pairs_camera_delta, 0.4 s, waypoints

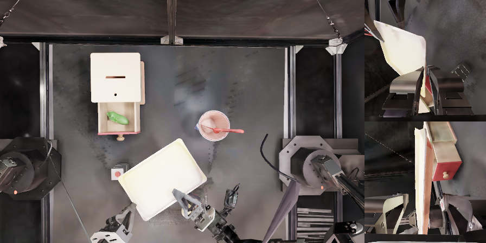R -13 192 650, -69 -70 14, 4 16 99, 49. L -133 229 628, 43 -50 75, -64 42 65, 3. Camera 826, 4 0 -100

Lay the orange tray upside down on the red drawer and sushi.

R: position x=-16 y=-11 z=+4 rotation rx=-0.4 ry=-0.1 rz=-0.3 grip=-1 | L: position x=+0 y=+0 z=+0 rotation rx=+0.0 ry=+0.1 rz=+0.0 grip=-3
